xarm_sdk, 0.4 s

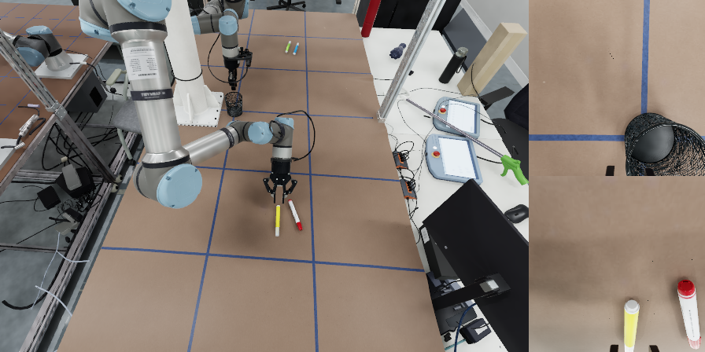R 453 -581 61, 0 -69 -73, 100 -1 0, 31. L 202 32 133, 1 -3 -100, -1 -100 3, 31. Camera 420 -1129 1010, -3 57 -82, 100 6 1
right.set_servo_cartesian([453.5, -580.7, 61.2, 179.7, 43.4, 89.2])
right.set_gripper_position(297)
left.set_servo_cartesian([202.5, 32.5, 132.8, 178.1, -0.4, -0.4])
left.set_gripper_position(297)

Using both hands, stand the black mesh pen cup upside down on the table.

right.set_servo_cartesian([453.4, -580.9, 61.1, 179.7, 43.4, 89.3])
right.set_gripper_position(294)
left.set_servo_cartesian([202.6, 33.0, 98.5, 178.3, -0.4, -0.4])
left.set_gripper_position(295)
